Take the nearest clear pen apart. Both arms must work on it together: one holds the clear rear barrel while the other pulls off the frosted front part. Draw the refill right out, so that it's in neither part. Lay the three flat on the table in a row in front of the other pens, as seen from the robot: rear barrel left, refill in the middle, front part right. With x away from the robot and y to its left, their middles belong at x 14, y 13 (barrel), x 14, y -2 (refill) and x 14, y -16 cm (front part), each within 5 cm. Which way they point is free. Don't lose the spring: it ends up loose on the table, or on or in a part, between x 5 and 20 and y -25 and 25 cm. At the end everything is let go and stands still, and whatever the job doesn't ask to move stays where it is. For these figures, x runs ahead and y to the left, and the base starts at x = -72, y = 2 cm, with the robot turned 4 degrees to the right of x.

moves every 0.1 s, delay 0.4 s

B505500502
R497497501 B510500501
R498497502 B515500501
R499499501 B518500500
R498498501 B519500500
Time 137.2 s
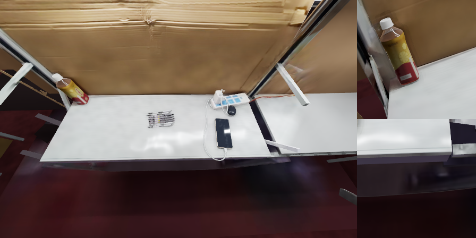C561 R602570245499582558600500501084e609588170 L377573247502508600594534495083e359603100 E500547

R498498501 B519500500
B519501500
B519501500
B519501500
B519501500
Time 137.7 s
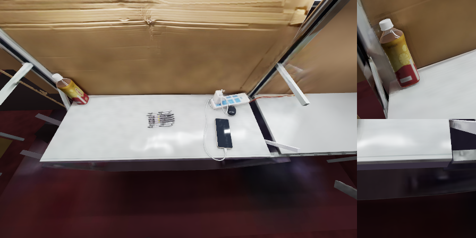C561 R602570250499582558600500501084e609588175 L377573252502508600594534495083e359603104 E500547

B519501500
B519501500
B520501500
B520501500
B520501500
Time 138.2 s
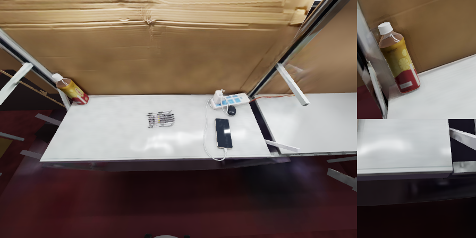C561 R602570256499582558600500501084e609588181 L377573258502508600594534495083e359603110 E500547

B519501500
B519501500
B519501500
B519501500
B519501500
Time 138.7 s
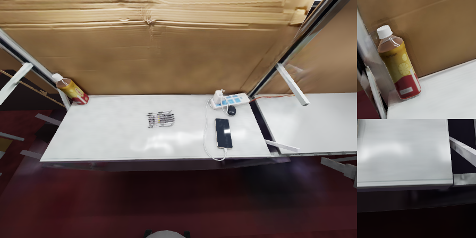C561 R602570262499582558600500501084e609588187 L377573265502508600594534495083e359603117 E500547

B519501500
B519501500
B519501500
B519501500
B519501500
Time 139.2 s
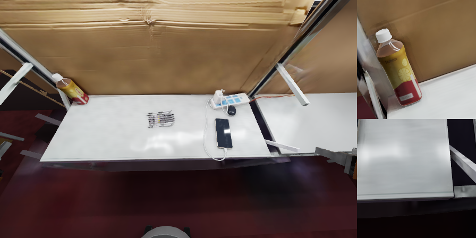C561 R602570268499582558600500501084e609588193 L377573271502508600594534495083e359603123 E500547

B519501500
B519501500
B519501500
B519501500
B519501500
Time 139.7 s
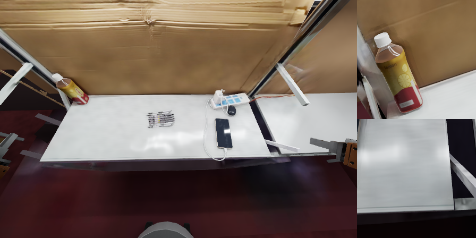C561 R602570274499582558600500501084e609588199 L377573277502508600594534495083e359603129 E500547

B519501500
B519501500
B519501500
B519501500
B519501500
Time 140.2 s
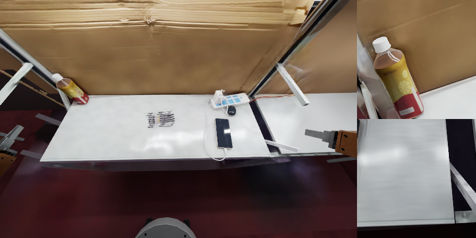C561 R602570280499582558600500501084e609588205 L377573283502508600594534495083e359603135 E500547

B520501500
B520501500
B520501500
B519501500
B519501500
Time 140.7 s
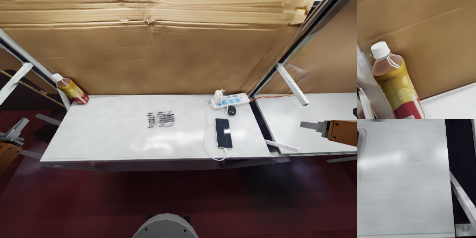C561 R602570286499582558600500501084e609588211 L377573289502508600594534495083e359603141 E500547

B519501500
B519501500
B519501500
B519501500
B519501500
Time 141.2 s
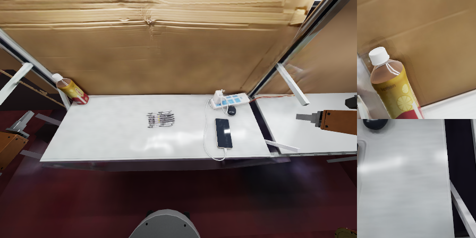C561 R602570293499582558600500501084e609588217 L377573295502508600594534495083e359603147 E500547

B519501500
B519501500
B519501500
B519501500
B519501500
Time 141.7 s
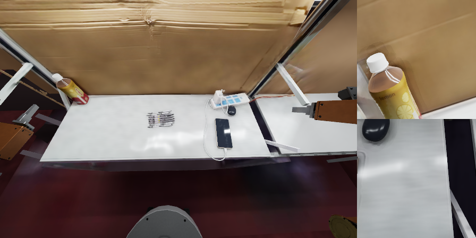C561 R602570299499582558600500501084e609588223 L377573301502508600594534495083e359603153 E500547

B519501500
B519501500
B519501500
B519501500
B519501500
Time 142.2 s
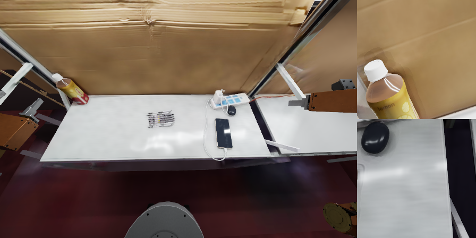C561 R602570305499582558600500501084e609588229 L376573307502508600594534495083e359603159 E500547

B519501500
B519501500
B519501500
B520501500
B520501500
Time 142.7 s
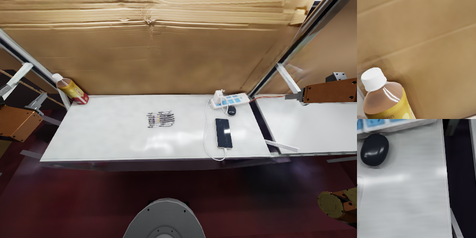C561 R602570311499582558600500501084e609588235 L376573313502508600594534495083e359603165 E500547

B520501500
B519501500
B519500500
B519500500
B519501500
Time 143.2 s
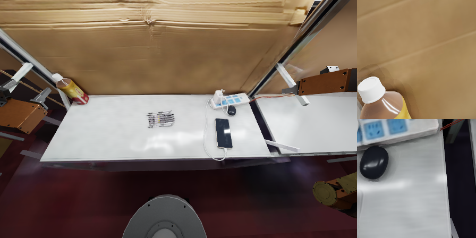C561 R602570317499582558600500501084e609588241 L376573319502508600594534495083e359603171 E500547

B514501500
B509501500
hold
hold
hold
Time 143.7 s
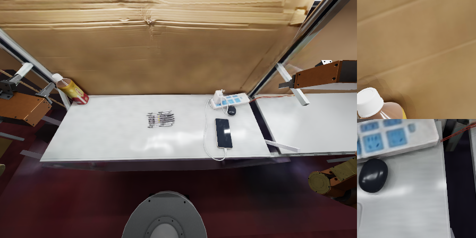C561 R602570323499582558600500501084e609588247 L376573325502508600594534495083e359603176 E500547

hold
L510504499497495495460
L519508497494489490460
L524509497493488488466
L524509497493488488483e544503512
L524509497493488488494e534501514
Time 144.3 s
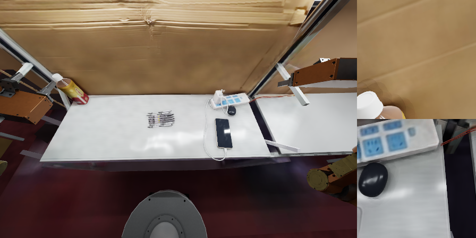C561 R601570324499582558600500501084e609588248 L376574326498510599595532499064e364603179 E500547

L522508497494488490500
L523508497494488489500
L524509497493488489500e520499523
L524508497493488489500e505500530
L522508497493489490500
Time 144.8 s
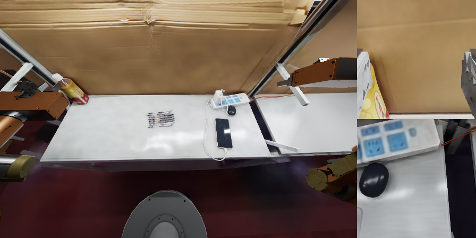C561 R601570324499582558600500501084e609588248 L387578324479525595598512519032e389606185 E500547

L523508497494489489500
L524508497494488489500e506497537
L523508497493488489500e505496541
L522507498493488490500
L523507498493488490500
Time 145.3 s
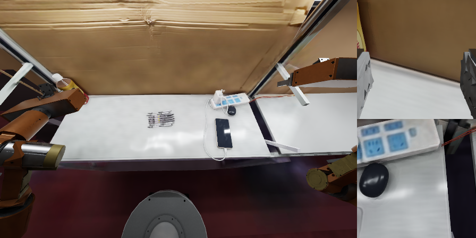C561 R601570324499582558600500501084e609588249 L399584321466543584592495540031e401604198 E500547

L524507497494488489500e508490538
L523507497494488489500e505490537
L522508498493489489500
L524508498493489489500
L525508497493488489500e508487532
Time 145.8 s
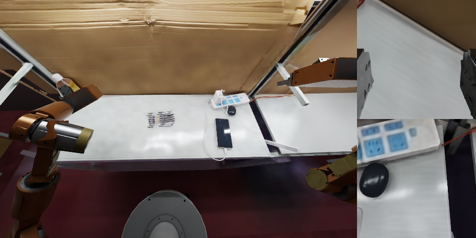C561 R601570324499582558600500501084e609588249 L412590319459561568577484561031e408601216 E500547

L523507497493488489500e505486531
L522507497494488490500
L523508497494488490500
L524509496493489489500e505487523
L523508497493489489500e503487523
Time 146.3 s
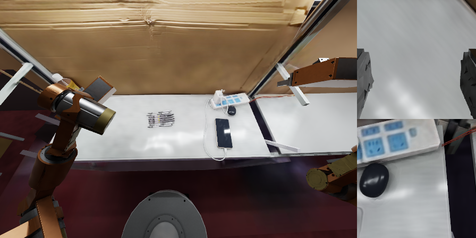C561 R601570324499582558600500501084e609588249 L424595317460577549558479579031e413594232 E500547

L522508497493488489500
L523508497493488489500
L524508497493488489500e503489517
L524508497493489489500e501490516
L523508497493489489500
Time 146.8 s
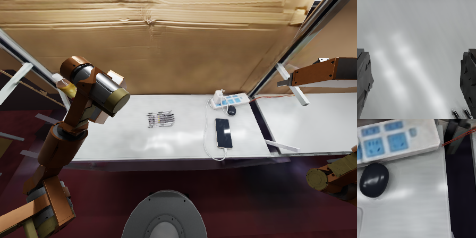C561 R601570324499582558600500501084e609588249 L435599315467588533537480591031e416588242 E500547

L522509496493488489500
L523509496493488489500
L521509497493488489500e498495509
L519509497493488489500e497497507
L516513498495492492500
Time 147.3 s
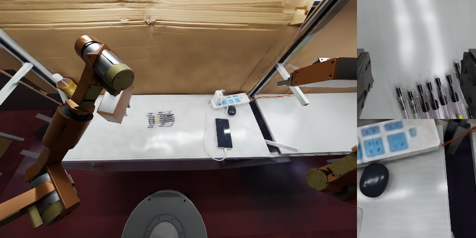C561 R601570324499582558600500501084e609588249 L448605312482598512508489599031e419583249 E500547

L513516498497495495500
L509513498498497497500
L504512499e485502506
L501512500e479503508
L498511500
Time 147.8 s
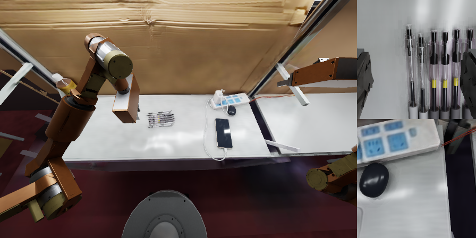C561 R601570324499582558600500501084e609588249 L458611311497600501490499599031e419582251 E500547

L499509500
L500507500e488501505
L500506499e486500507
L498505501
L500505500
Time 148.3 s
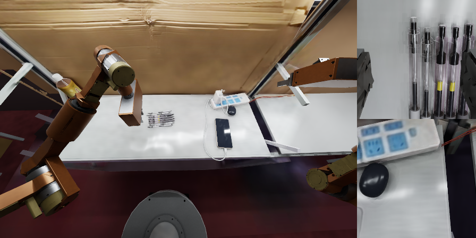C561 R601570324499582558600500501084e609588249 L459616311499600499489500599031e414583252 E500547

L500505500
L500504499e490499505
L500502499e490499506
L498501501
hold
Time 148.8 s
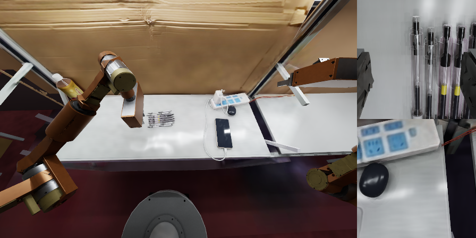C561 R601570324499582558600500501084e609588249 L460619310499600499489501599031e411583253 E500547

hold
hold
L497515499500499500490
L494529499500499500490
L493534498
L494533499500499500500
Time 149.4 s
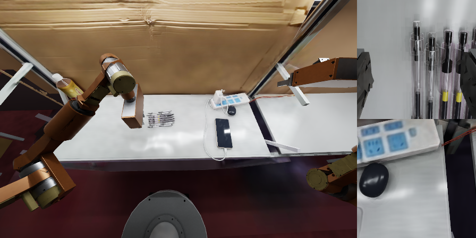C561 R601570324499582558600500501084e609588248 L460620310499600499489501599031e408584254 E500547

L494533498
L496526498e489504497
L499518499e492501501
L501508501
L504502501
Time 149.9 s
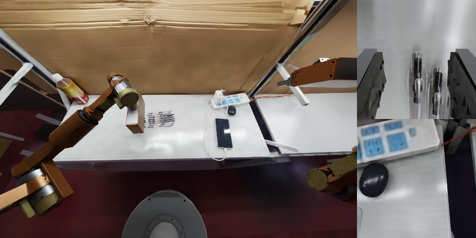C561 R601570324499582558600500501084e609588248 L458636310500600499487501599022e405587250 E500547

L505500500
L505500500
L503500496
L502500493e495501500
L501500491500499500500e495502499
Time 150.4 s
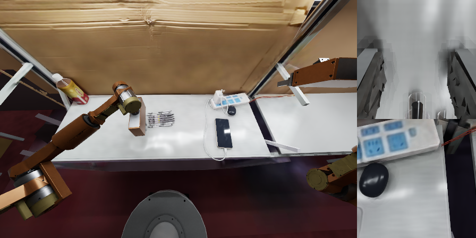C561 R601570324499582558600500501084e609588248 L457641310499600499487501599022e402588249 E500547

L501500490
L502501489500497500500
L503501489500495500500
L503501489499495500500
L503500488499495500500
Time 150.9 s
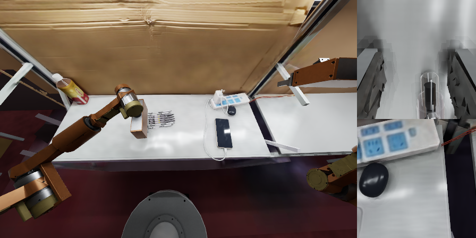C561 R601570324499582558600500501084e609588248 L460640306499600499487501599022e403589248 E500547

L500499495
L497498502
L498494504
L499491503
L505491504e510497501
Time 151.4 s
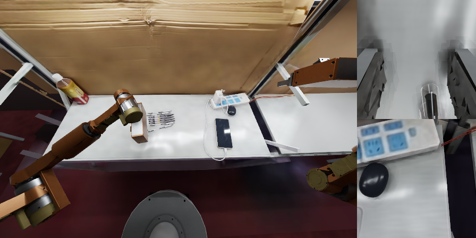C561 R601570324499582558600500501084e609588248 L460641301499600499479501598022e403591245 E500547

L510493504e514496502
L509496502
L507498503
L508499503
L508500503
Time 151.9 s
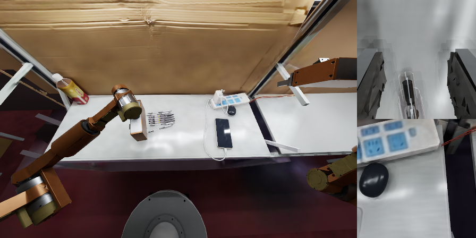C561 R601570324499582558600500501084e609588248 L461637304499600499478501598022e405590246 E500547

L506500502
L505500502
L505500502
L505500502
L505500502
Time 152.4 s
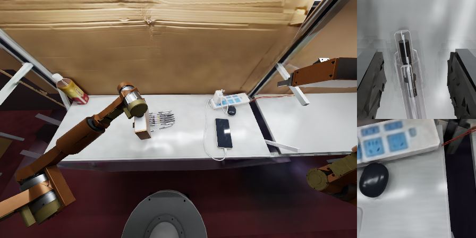C561 R601570324499582558600500501084e609588248 L464637305499600499478501598022e408588247 E500547

L503500501
hold
hold
hold
hold
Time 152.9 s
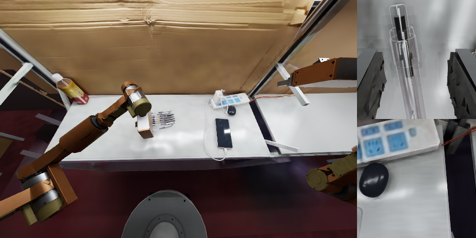C561 R601570324499582558600500501084e609588248 L467637306499600499478501598022e410587248 E500547

L501504499
L501507498
L501507497
L501504498
L500503499
L499504500
L500505500
